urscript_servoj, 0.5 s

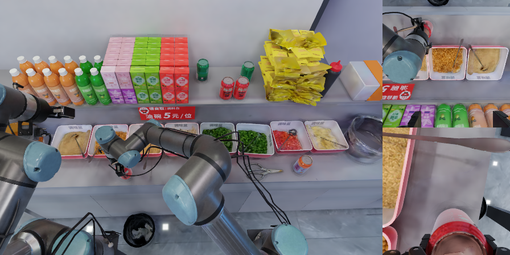R joints 139 -42 75 -122 -90 -51, 391 299 104, 0 0 -100, -98 -17 0, 66. L joints 72 -127 112 -104 -81 -17, 377 410 546, 50 0 -87, -1 100 -1, 88. Camera -115 -7 1170, 57 -3 -82, -3 -100 2
servoj([2.4243, -0.7416, 1.3024, -2.1315, -1.5728, -0.8905]) # right
rq_move(63) # right
servoj([1.2530, -2.2143, 1.9540, -1.8141, -1.4168, -0.2905]) # left
rq_move(0) # left

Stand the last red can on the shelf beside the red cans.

servoj([2.2730, -0.9881, 1.3733, -1.9565, -1.5728, -1.0099]) # right
rq_move(116) # right
